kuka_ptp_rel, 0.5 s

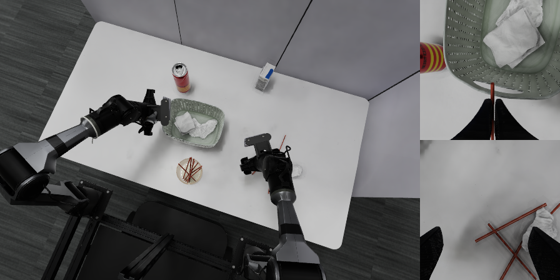R joints 15 92 -53 3 42 -23, 311 -213 98, 21 12 -97, 57 -82 2, 77. L joints -23 94 -62 1 38 58, 349 154 133, 34 -16 -93, -93 -22 -30, 2. Camera 147 -100 945, 20 7 -98, 32 -95 0

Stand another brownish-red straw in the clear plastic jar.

R: PTP_REL {A1 -8.75, A2 9.66, A3 -9.50, A4 -2.56, A5 8.52, A6 -7.89}
R: GRIP(77.1)
L: PTP_REL {A1 -6.72, A2 -4.78, A3 2.66, A4 -1.42, A5 -9.85, A6 -20.48}
L: GRIP(0.0)
